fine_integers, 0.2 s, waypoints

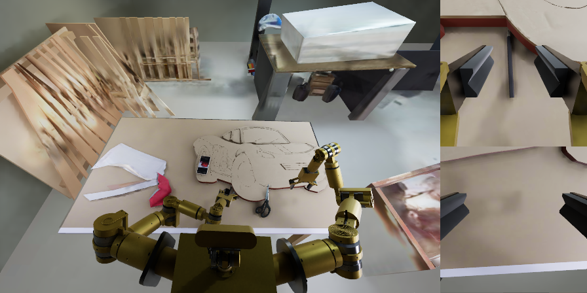R 425 -476 114, -2 -3 -100, -1 -100 3, 91. L 412 -31 60, 61 -20 -77, -31 -95 0, 47. Camera -126 6 1245, 62 3 -79, 4 -100 -1
42499,-47645,11427,31154,-229,-281,9100,41182,-3085,5959,28230,-4532,10246,4669

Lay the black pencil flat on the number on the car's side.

42499,-47645,11427,31154,-229,-281,9100,41038,-2986,5696,28311,-4502,10246,4794
